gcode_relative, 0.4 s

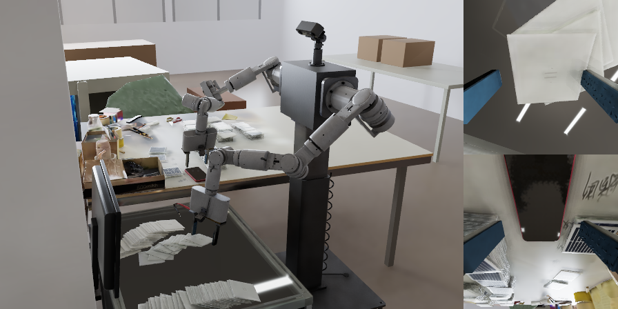R 445 -306 132, 4 -31 -95, 99 11 0, 89. L 563 205 30, 17 1 -99, 56 -83 8, 94. Camera 985 1678 921, -32 -88 -34, -94 34 0

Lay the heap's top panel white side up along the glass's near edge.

T2 G91 G1 X-0.5 Y-2.9 Z-4.9 A0.0 B0.2 C0.5 S93.3
